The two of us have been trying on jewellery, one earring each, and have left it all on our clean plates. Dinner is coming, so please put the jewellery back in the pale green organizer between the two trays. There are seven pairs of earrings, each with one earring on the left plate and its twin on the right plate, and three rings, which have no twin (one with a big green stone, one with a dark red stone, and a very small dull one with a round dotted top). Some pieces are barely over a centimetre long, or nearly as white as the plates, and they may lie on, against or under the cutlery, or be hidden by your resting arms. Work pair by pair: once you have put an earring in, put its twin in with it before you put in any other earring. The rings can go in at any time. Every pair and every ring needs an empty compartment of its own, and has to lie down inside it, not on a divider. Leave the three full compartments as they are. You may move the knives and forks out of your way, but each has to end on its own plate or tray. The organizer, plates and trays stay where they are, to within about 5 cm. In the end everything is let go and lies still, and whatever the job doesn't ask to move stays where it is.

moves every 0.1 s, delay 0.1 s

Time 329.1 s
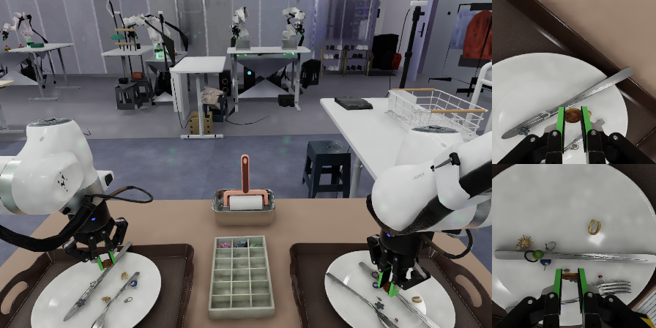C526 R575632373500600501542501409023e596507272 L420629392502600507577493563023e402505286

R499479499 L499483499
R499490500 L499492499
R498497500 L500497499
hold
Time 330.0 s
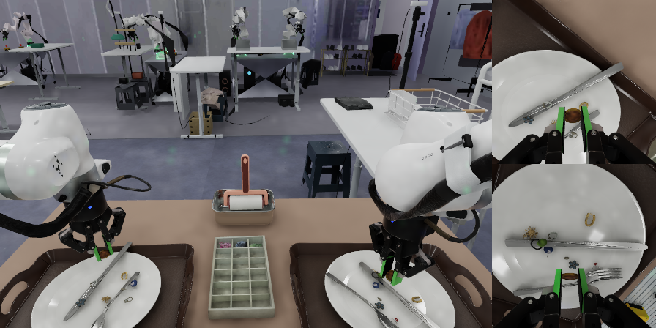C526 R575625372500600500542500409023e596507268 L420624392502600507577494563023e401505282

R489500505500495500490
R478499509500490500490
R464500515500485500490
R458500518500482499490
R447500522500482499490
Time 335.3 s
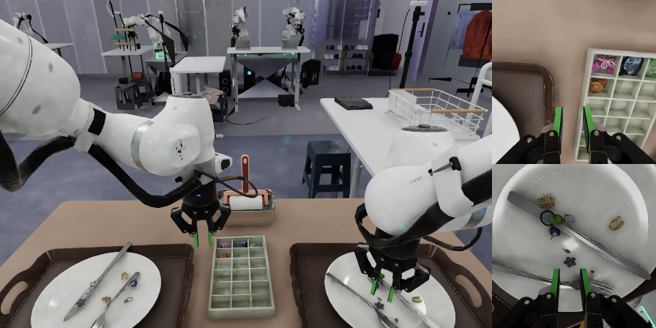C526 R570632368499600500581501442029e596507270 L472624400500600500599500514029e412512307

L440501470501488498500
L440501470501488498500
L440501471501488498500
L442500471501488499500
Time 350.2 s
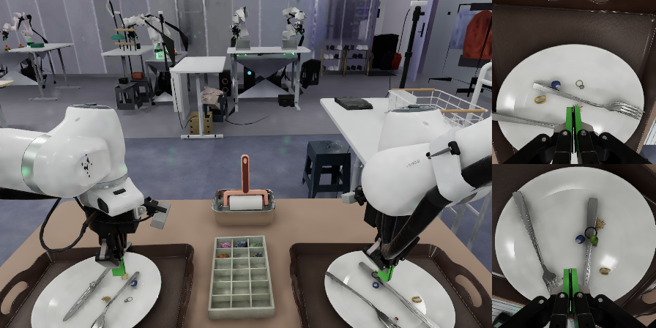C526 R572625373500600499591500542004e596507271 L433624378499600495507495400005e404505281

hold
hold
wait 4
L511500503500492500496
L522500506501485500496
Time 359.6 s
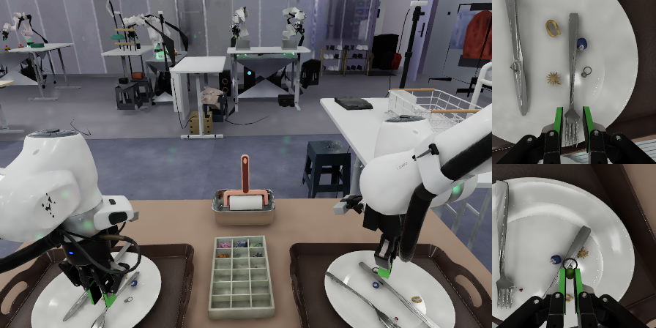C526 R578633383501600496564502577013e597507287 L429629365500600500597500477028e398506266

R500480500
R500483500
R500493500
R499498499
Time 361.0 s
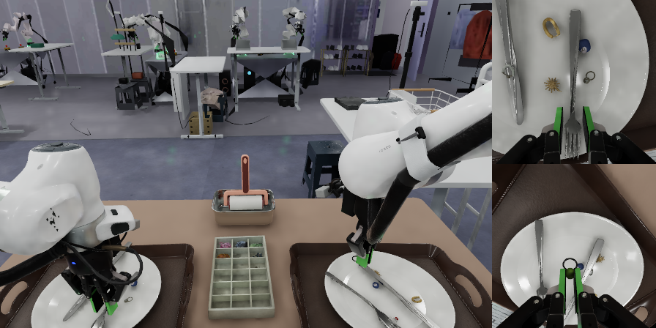C526 R562625383500600497578502562013e595507286 L429636365500600500597500477028e399505270

R438500502500516500490 L501505501
R440500502500516499490 L501505501
R441501504501516499490 L501505501
R440502504501516499490 L501504500
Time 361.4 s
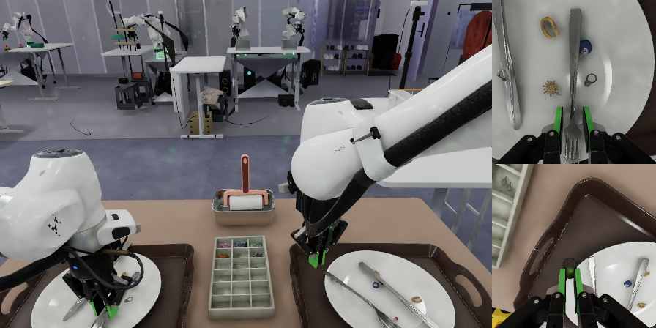C526 R536625384499600498591502541013e592510295 L429638365500600500597500477028e400505272

R447505503501516499490 L501501500500501500472
R455507504500516499490 L501500500500501500472
R466511504501516499490 L500500501500500500475
R472513503501516499490 L500500501500500500485
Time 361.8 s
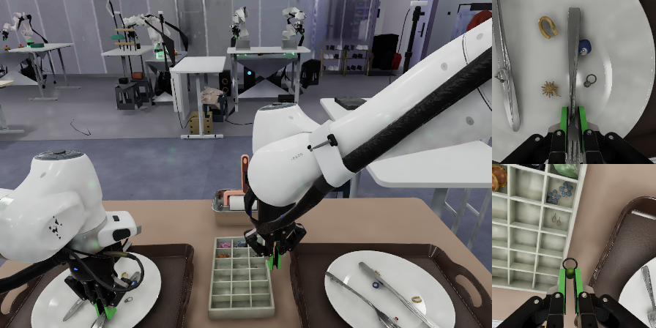C526 R514628384499600499598501517013e587514305 L429638364500600500597500477013e400505272

R484514502501512499490 L500496501500500500490
R493513502501507500490 L500492501500500500491
R500511503501503500490 L500480499499498500491
R500509502 L500471499499496500491
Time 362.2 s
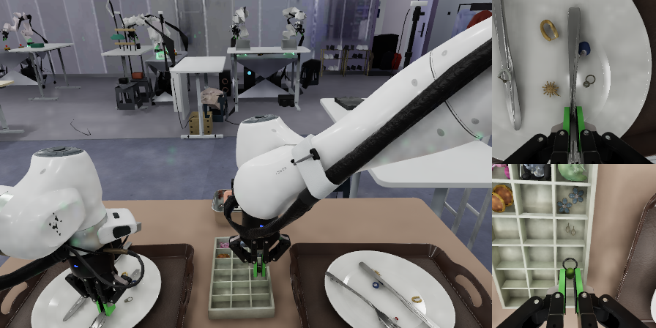C526 R508633385499600499600501502013e584517310 L429636365500600500597500477010e400505271

R499507501 L517469504500495500491
R500506502 L533475508500493500491
R501503501500500500514 L548489512499493500491
R500500501500500500506 L550498515498493500491
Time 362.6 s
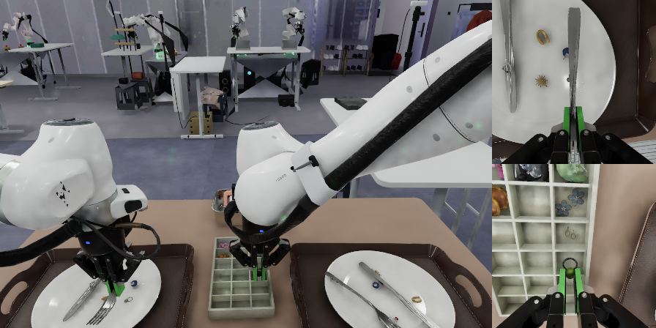C526 R508636385499600499600501502013e584517311 L438625367500600501599500486010e400506268

R500491501500500500506 L548506516499492500491
R501483500 L547508515500493500491
R514476497500498499500 L529517509500493500491
R525475495500496500500 L514526505500492500491
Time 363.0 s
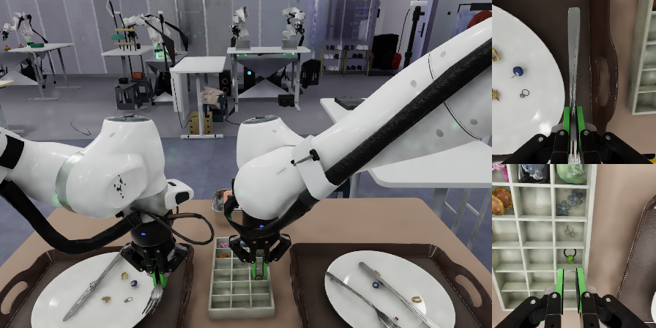C526 R509632385499600500600501502019e585516309 L458627373500600500600500497010e405505281

R543483492500495500500 L502525502500494500491
R553490489500493500500 L501517501501497500491
R560497488500492500509 L500509501
R560498489500492501509 L500509500
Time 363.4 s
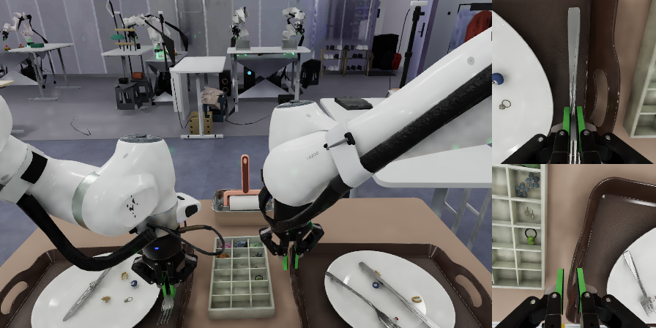C526 R527625382500600499599500511020e590510296 L460636374500600500600500504010e408506289

R561500488500493501507 L501509500
R561501488501493501500 L501506501
R559501489501492500500 L500502501500500500514
R557501489500492500500 L500500500500500500508
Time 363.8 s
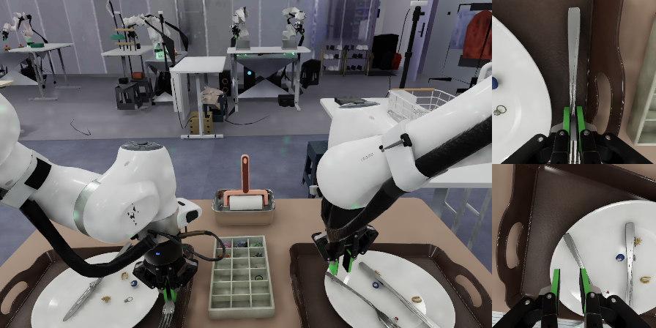C526 R553625377500600500597500523028e595507282 L460638374500600500600500504010e408506290

R549505491500493501500 L500492500500500500508
R543509492500493501500 L500485500
R532512494501492500500 L497474499
R526511496501492499500 L494469498
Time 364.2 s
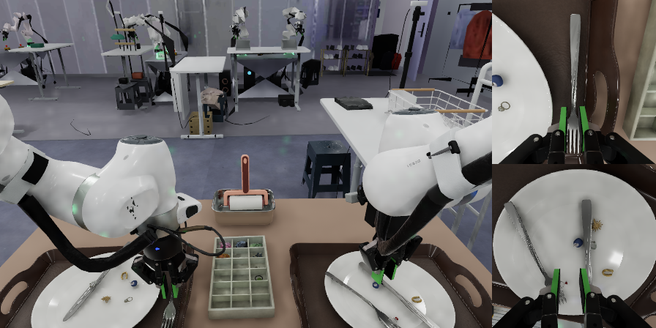C526 R573628374499600499594501533028e598506274 L460634374500600501600500504018e407506288

R517507498500494499500 L476473498499508500500
R513505498500496500500 L460480498499515500500
R506501500 L456497499499522500500
R503501500 L464508498500528500500
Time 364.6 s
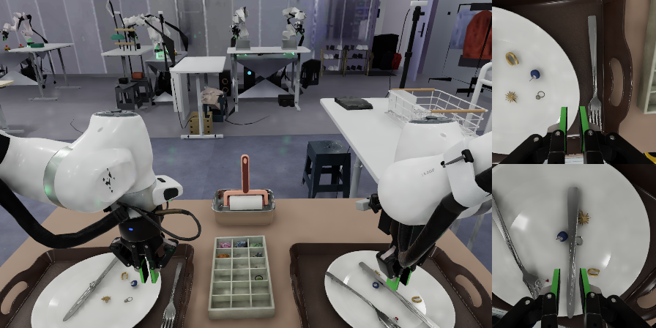C526 R580631373499600499591501541028e599506273 L448625374500600500599500488018e404505279

L476516498500528500500
L480515500500528499500
L488511499500521500500
L493508500500513500500
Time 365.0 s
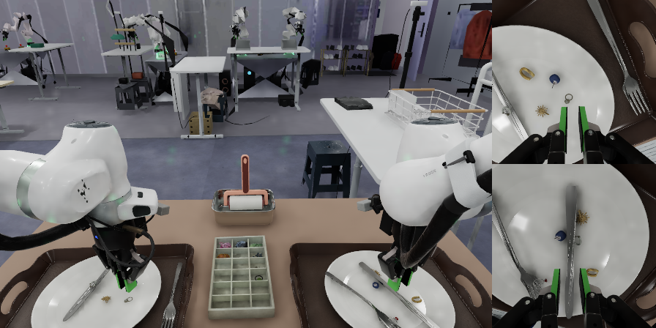C526 R580631373499600499591501541028e599506273 L437630374500600500586500449018e401505278

L498504500500507500500
L499502501
hold
hold
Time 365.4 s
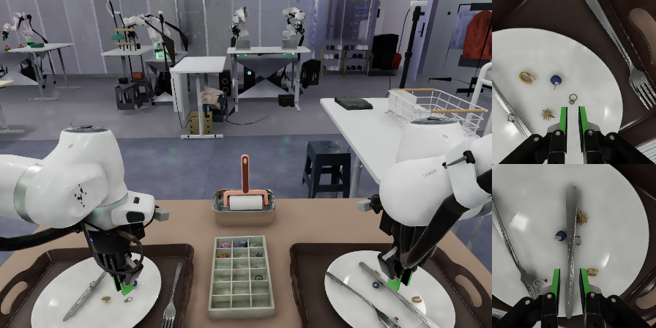C526 R580631373499600500591501541028e599506273 L436631374500600500581500442018e401505279

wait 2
L501507500500500500505
L501513500500500500505
L501517500
L500515500
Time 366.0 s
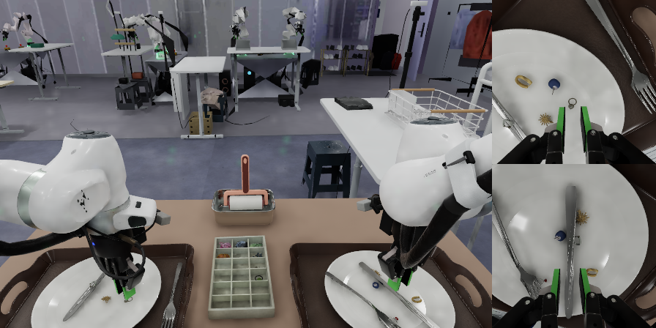C526 R580631373499600500591501541028e599506273 L436635374500600500581500441023e402505281

L500510500
L500507500
L500505500
L500505499
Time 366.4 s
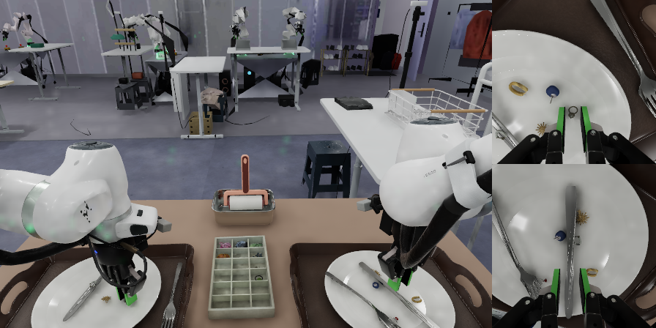C526 R580631373500600500591501541028e599506273 L436639374500600500581500441023e403505284

L500504499
L500503500
L500502500500499500478
L500502500500499500478
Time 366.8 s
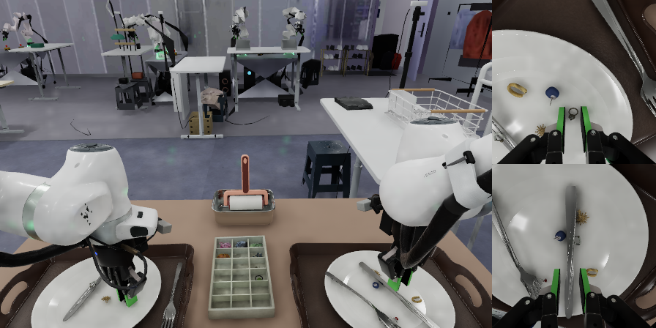C526 R580631373500600500591501541028e599506273 L436639374500600500581500442022e403505285

L500501499500500500480
L500501499500500500489
L500498499500500500489
L500496499500500500489
L500488499
L500481499
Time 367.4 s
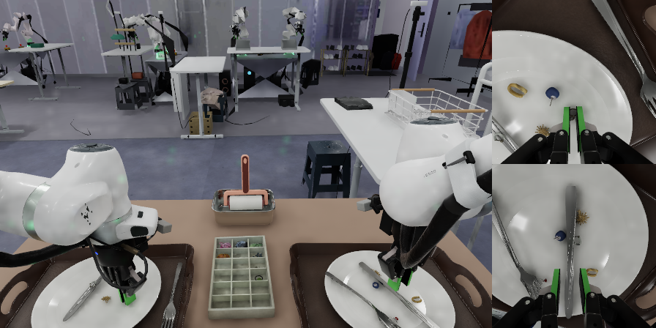C526 R580631373500600500591501541028e599506273 L436639374500600500581500442011e402505284

L500473499
L500471498
L499473498
L500477498
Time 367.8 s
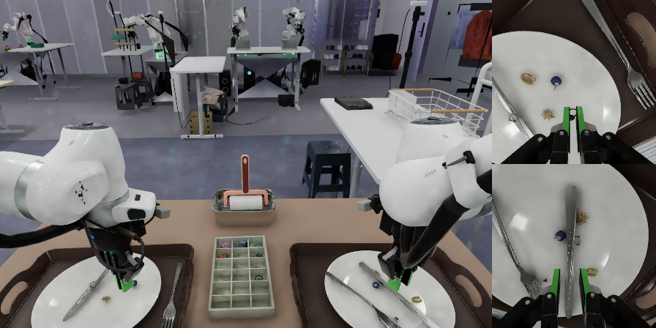C526 R580631373500600500591501541028e599506273 L436629374500600500581500442011e401505278

L500489499
L500496499
hold
hold
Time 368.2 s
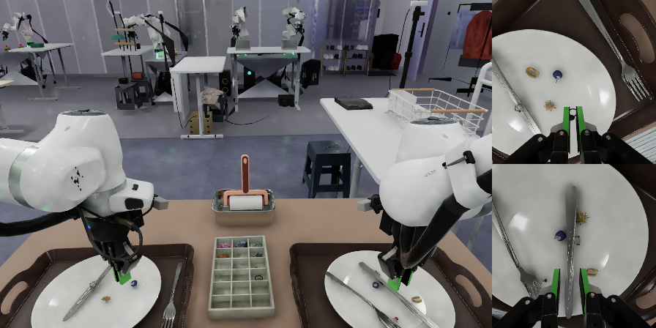C526 R580631373500600500591501541028e599506274 L436624374500600500581500442011e400505276

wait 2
R500507500 L510500504500496500490
R500514500 L520500508500493500490
R500518500 L533500514500490500490
R500516501 L538500518500487500490
R500510501 L546500522500486500490
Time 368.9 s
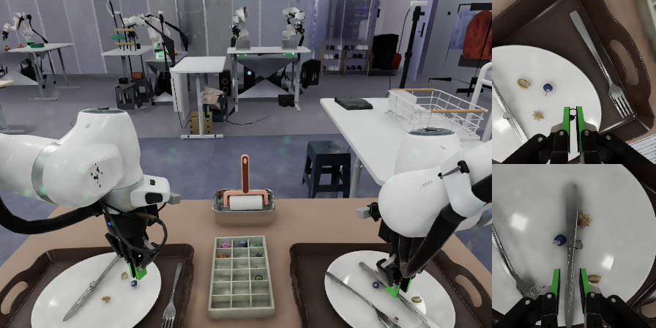C526 R580636372500600500591501541028e598506276 L446624378500600500588500452011e403505282

R500507501 L552501524499486500490
R500506501 L555502526499486501490
R500505501 L553502527499486501490
R499504500 L547504524500486501490
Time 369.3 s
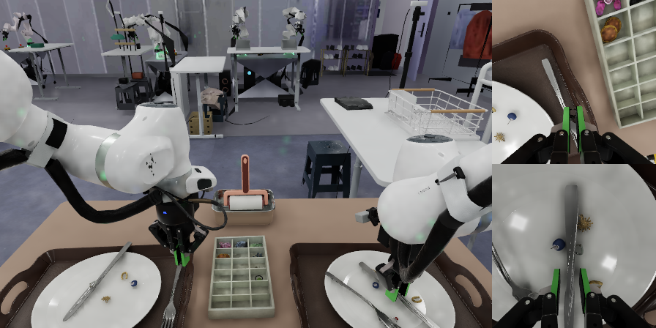C526 R581639373500600500591501541028e598506279 L468625388501600500596499472011e410508297

R499503500 L541508520500486501490
R500502500500500500472 L531511515500486501490
R500501501500500500472 L525512512500486501490
R500500501500500500476 L513513507500490501490
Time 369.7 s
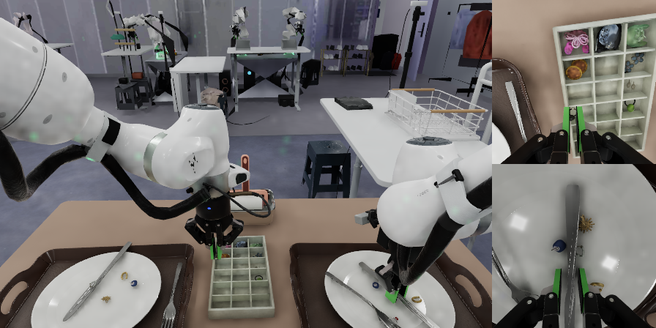C526 R580639373500600500591500541020e598507279 L484629395500600500600500493011e416513310

R500500501500500500485 L506513504500494500490
R500497501500500500486 L500511502500497500490
R500493501500500500486 L500509501
R500483500499503500490 L500507500
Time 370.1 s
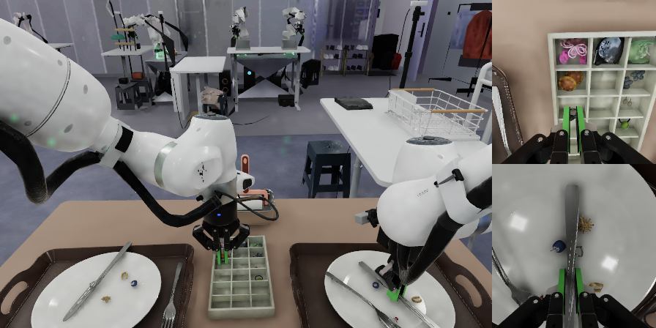C526 R580639373500600500591500541015e598507278 L487634397500600499600500501011e419516314

R500475499499505500490 L500506501
R510469500500508500490 L499502501501500500514
R521470500500509500490 L500499501501500500508
R535482502499509501490 L499491500500500500508
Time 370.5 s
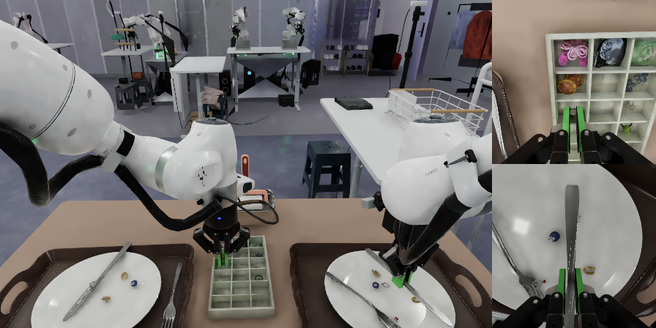C526 R583629373500600500595500532015e599506273 L487636397500600500600500501015e419516314

R541494504499509501490 L498483499
R544502505500509500490 L487476497500498500500
R543501505500509500490 L476475496500496499500
R538505504500509500490 L457482493500494499500
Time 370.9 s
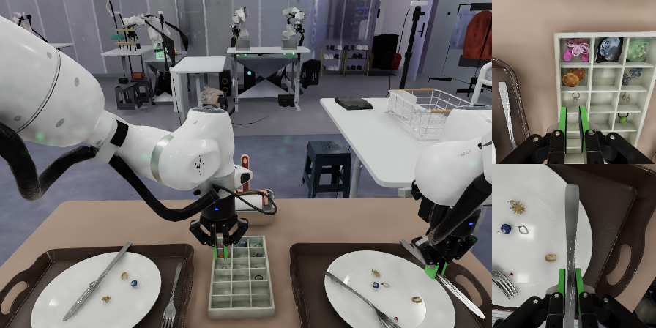C526 R601626375500600500598500518015e600506271 L484629397500600500600500503018e417514310

R537512504500509500490 L448488491500493498500
R521521504500509500490 L441495490501493498507
R508524502500509500490 L441498491502493497507
R499520501500506500490 L442502490501493498505
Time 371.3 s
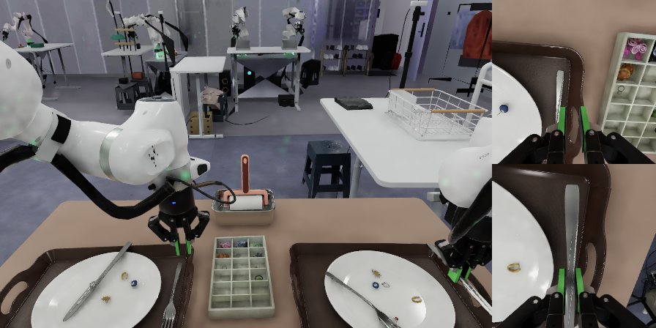C526 R613632376500600500600500503015e602506276 L461624394503600501599497514023e409508298

R500513500500504500490 L444502491501494498500
R501509500 L453507492501494498500
R500509501 L460511493501493498500
R500509501 L471514495501493498500
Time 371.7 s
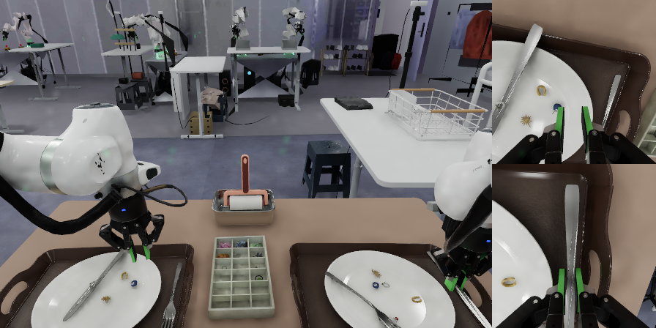C526 R613637376500600500600500498015e602507280 L439626391505600502597494524025e403506289

R500506500 L476512497502493498500
R500502500500500500514 L485508497501495498500
R500499500 L489506497501497499500
R500496500 L496501499
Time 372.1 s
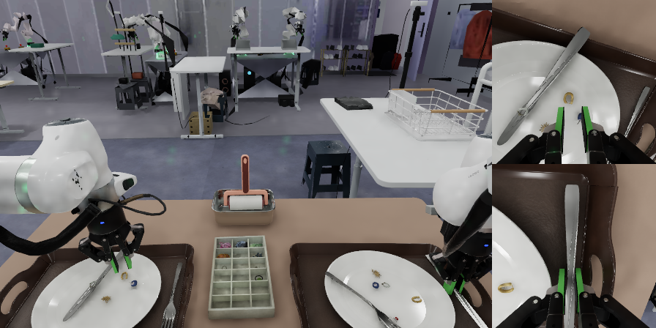C526 R613639376500600500600500498018e603507282 L430631389507600504594492532025e402505288

R500494500500500500496
R499490499500500500490
R499487499500500500493
R498483499
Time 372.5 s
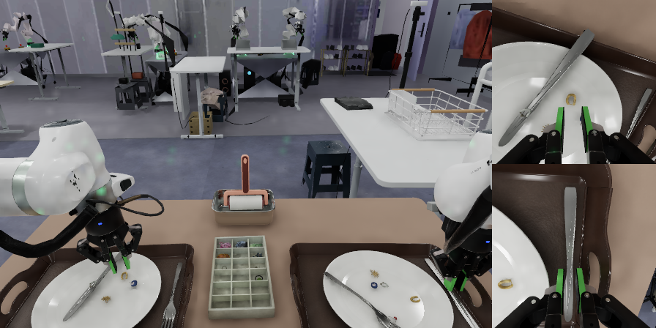C526 R613637377500600500600500498018e602507280 L429631389508600505594491533025e401505287

R497481499
R494481498499507501500
R490481497499514501500
R485486496500520500500
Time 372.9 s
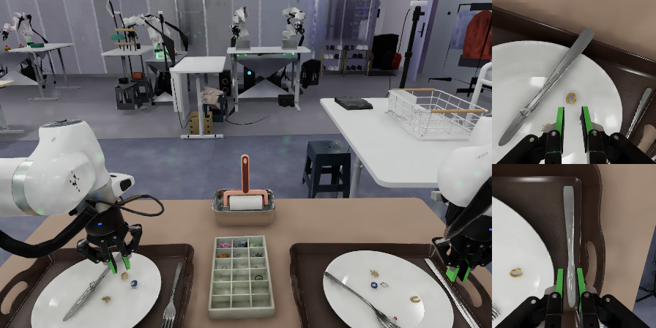C526 R612629376500600500600500491018e601506275 L429631389508600505594491533025e401505287

R481490495500524500500
R479495494500525501500
R480496494500525501500
R480500494500526500500
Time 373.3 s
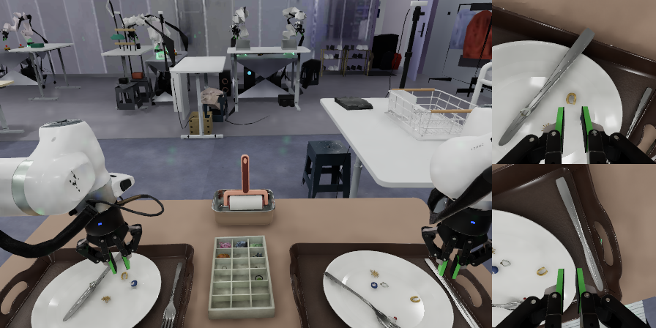C526 R605625375500600500590501456018e599506271 L429631389508600505594491533025e401505287

R479504494500526500500
R481508496500525500505
R483509496500525501505
R486510496500525501500
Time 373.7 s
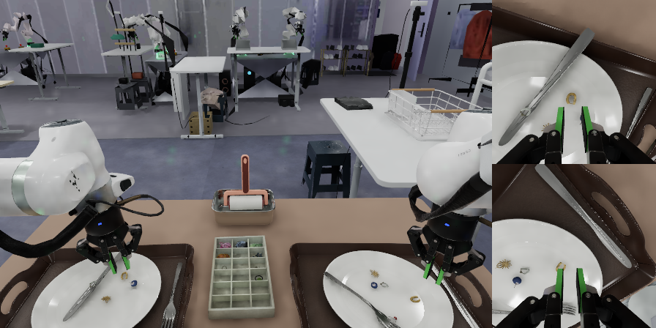C526 R597627373500600500566500424021e597507269 L429631389508600505594491533025e401505287

R488509497500525500500
R491508498500526500500
R492506499500526500500
R495505499501518500500
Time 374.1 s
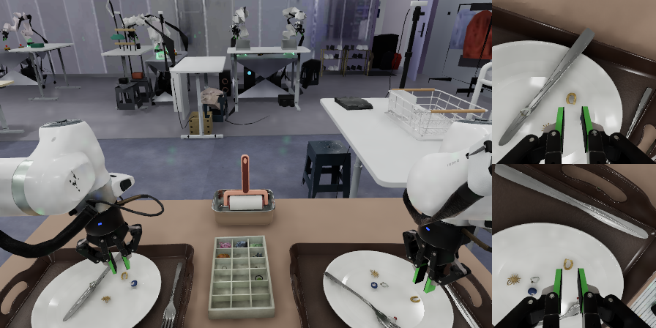C526 R593631372500600500531500405023e595507269 L429631389508600505594491533025e401505287

R496503499501511500500
R497502499500506501500
hold
hold
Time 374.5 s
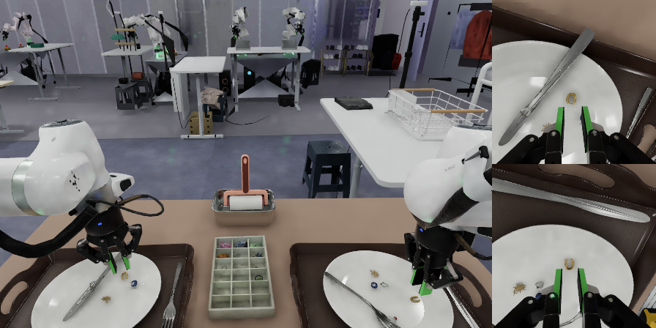C526 R592632372500600501517501401023e595507269 L429631389508600505594491533025e401505287

hold
R498506500 L500507501
R498513500 L501514501
R499516501 L501518502
R499515501 L501517502
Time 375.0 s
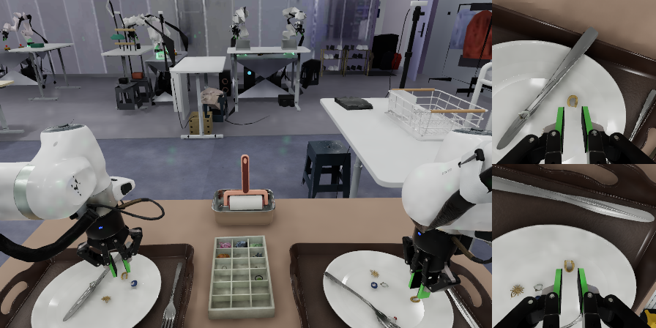C526 R591635372500600500517500401023e595507271 L429634389507600504594492533025e402505289

R499510500 L501511502
R500508500 L501509501
R501506500 L501506501
R500505500 L501506501
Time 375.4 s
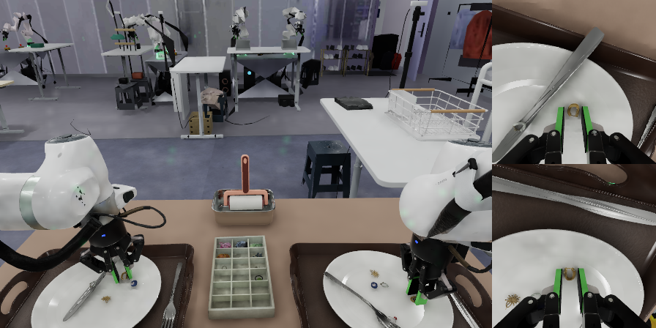C526 R591639372499600500516500401023e596507274 L429639389507600505594492533025e403506292

R500504500 L501504502
R500502500 L501504502
R501501500500500500477 L501503501500500500475
R501500500500500500477 L501503501500500500475
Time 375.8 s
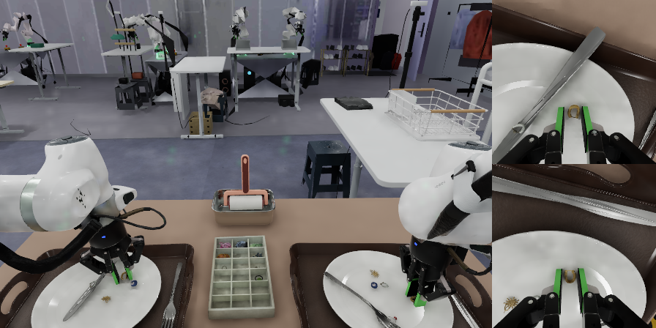C526 R591640372499600500517500401021e596507275 L429639389507600505594492533024e403506293

R501500500500500500481 L501503501500500500478
R500500500500500500487 L500502501500500500486
R500497500500500500487 L500500501500500500486
R500495500500500500487 L500497501500500500486
R500487500 L500489501
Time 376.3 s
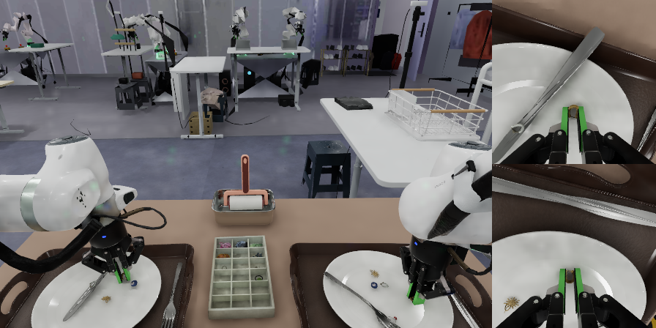C526 R591640372499600500516500401014e596507275 L429639389507600505594491533014e403506292

R500482499 L500483500
R500475499 L499475500
R499472499 L499473500
R499473499 L499474500
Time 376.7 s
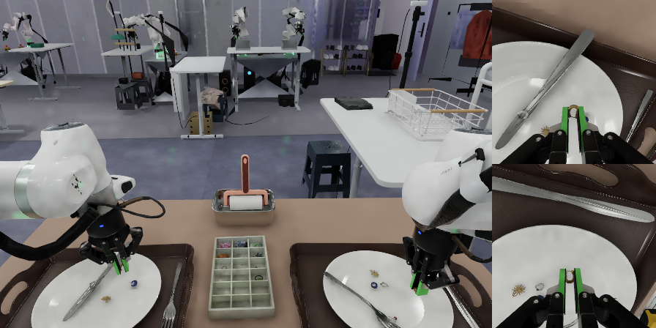C526 R591632372500600500516500401014e595507269 L430631390508600505594491533014e402505288

R499477498 L499479499
R499489498 L499491500
R498497499 L499498501
R498501500 L499502501
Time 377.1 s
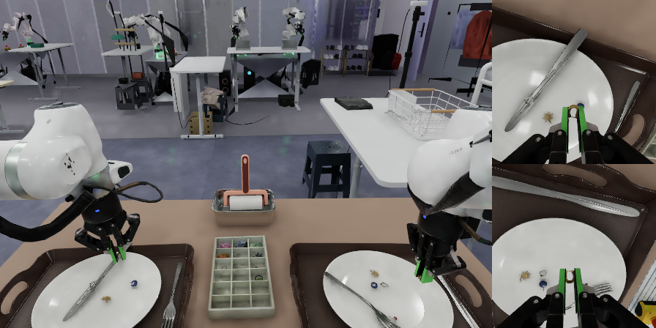C526 R591625372500600500516500401014e594507264 L429624389508600505594491533014e401505282

hold
hold
hold
hold
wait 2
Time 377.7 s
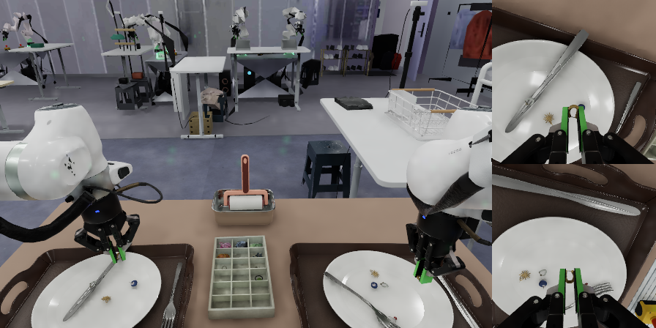C526 R591625372499600500516500401014e594507264 L429624389507600505594491533014e401505283

hold
R488500501500494500490
R477500502500489500490
R462500503500484500490
R456500504500481500490
R444500505500480500490
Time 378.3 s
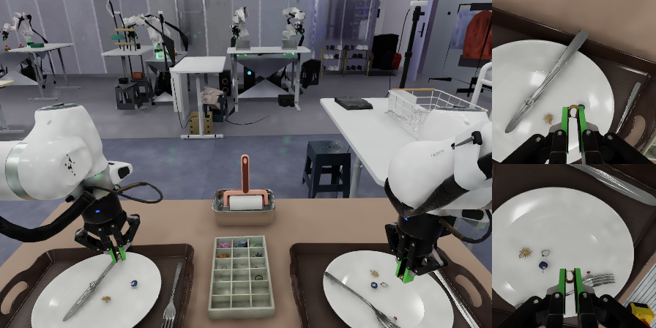C526 R579625373499600500536500407014e594507267 L429624389507600505594491533014e401505283

R437500507500480500490
R434500507500480499490
R436500508500480499490
R437500507500480500490
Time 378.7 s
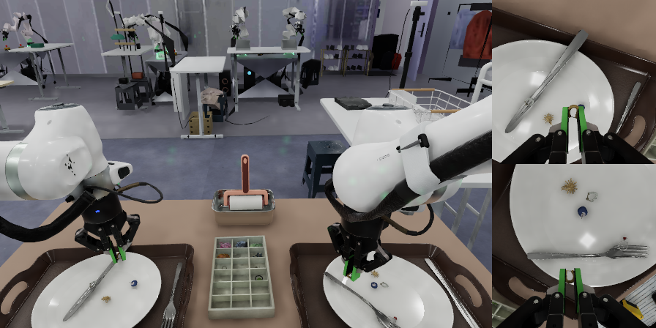C526 R552625375499600500563501422014e593507276 L429624389507600505594491533014e401505283

R437500508500480500490
R436500508500480499490
R435500507500480499490
R436500509500480499490
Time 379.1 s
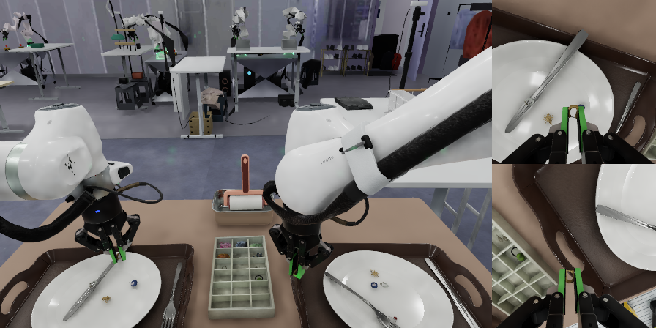C526 R523625377499600500584501446014e590509292 L429624389507600505594491533014e401505283

R437501512500480499490
R445505518500480499490
R455509523500480499490
R469511523500480499490
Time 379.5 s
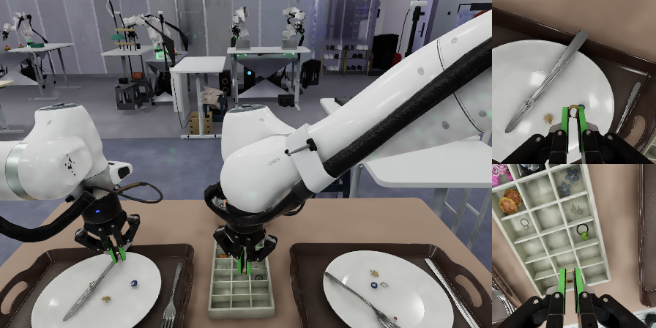C526 R498627382499600500597501474014e584517311 L429624389507600505594491533014e401505283

R475512520500480499490
R486512512500485499490
R494512506500491499490
R500509502501496500490
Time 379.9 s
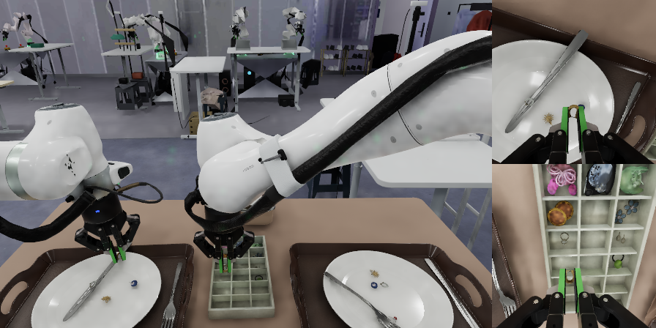C526 R489634388500600499600500499014e578526322 L429624389507600505594491533014e401505283

R499507502
R500506501
R500505501
R500501501501500500514
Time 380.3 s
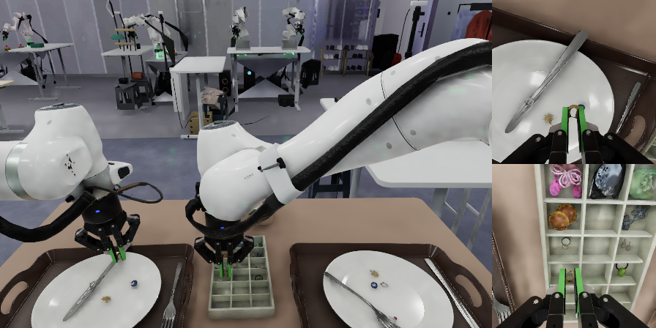C526 R489637388499600499600501501014e578527324 L429624389507600505594491533014e401505283

R501499501501500499506
R502490500500500499506
R502482500
R513474499500505500500 L511500500500502500490
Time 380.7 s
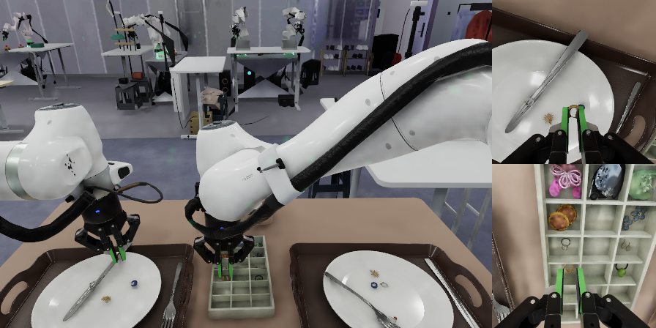C526 R489636389500600499600500501019e578526323 L429624389507600505594491533014e401505283

R523474497500510500500 L521500499499504501490
R542480495500515500500 L535500498499506501490
R552486493500518500500 L540500498499507502490
R560494493501518500500 L550499498499507502490
